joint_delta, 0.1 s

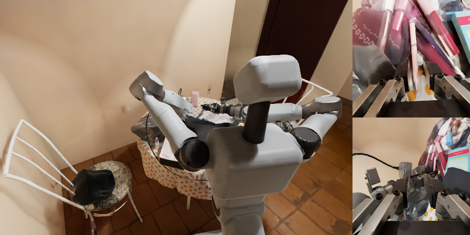R joints -150 -32 99 117 144 12 -2, 543 23 168, 61 77 -19, 29 -44 -85, 26. L joints 122 62 -65 -101 -140 1 -39, 648 188 24, 67 8 -73, -9 -98 -19, 21. Camera -443 329 821, 80 -11 -59, -13 -99 -1

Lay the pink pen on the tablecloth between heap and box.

R500500500500500500500499 L508505502509504498501479
